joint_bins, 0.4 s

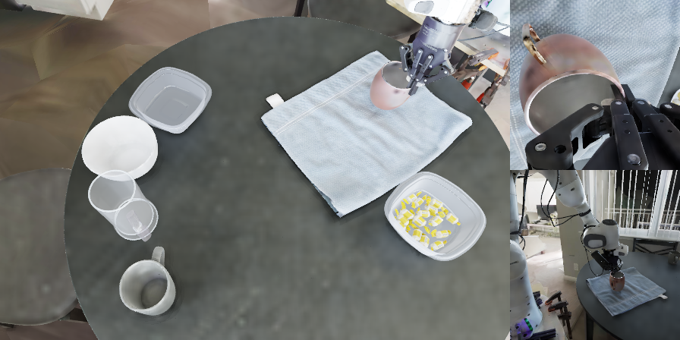R joints 4 7 -4 -146 38 165 -28, 513 -14 116, 27 13 -95, 10 98 16, 5. Camera 1140 153 763, -30 -35 -89, -74 67 -1

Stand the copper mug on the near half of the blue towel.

127 138 133 130 155 135 104 0
